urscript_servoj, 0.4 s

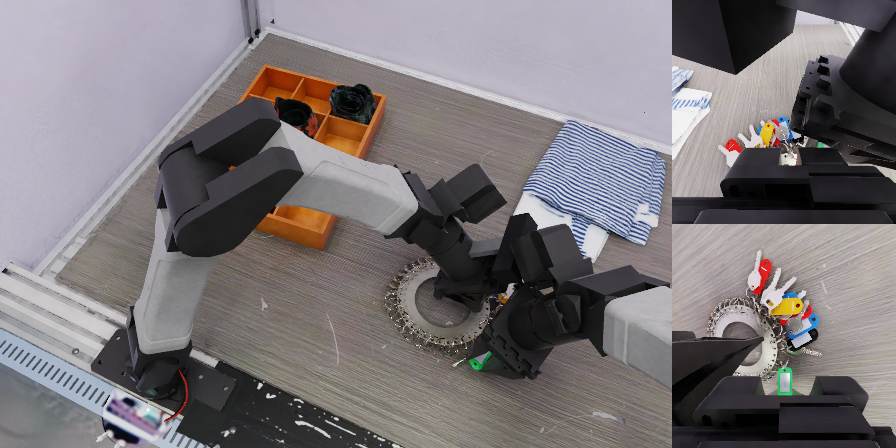R joints 40 85 50 -39 -4 59, 182 -89 43, 17 23 -96, -30 -92 -27, 18. L joints -45 113 72 -13 32 36, 271 -64 23, -3 -72 -70, -100 3 1, 0. Camera -126 -3 719, 53 22 -82, 40 -92 1
servoj([0.6952, 1.4858, 0.8741, -0.6744, -0.0675, 1.0291]) # right
rq_move(193) # right
servoj([-0.7907, 1.9794, 1.2509, -0.2251, 0.5500, 0.6241]) # left
rq_move(255) # left

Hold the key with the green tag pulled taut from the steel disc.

servoj([0.6972, 1.4860, 0.8740, -0.6633, -0.0596, 1.0382]) # right
rq_move(255) # right
servoj([-0.7945, 2.0165, 1.2405, -0.2728, 0.5218, 0.6149]) # left
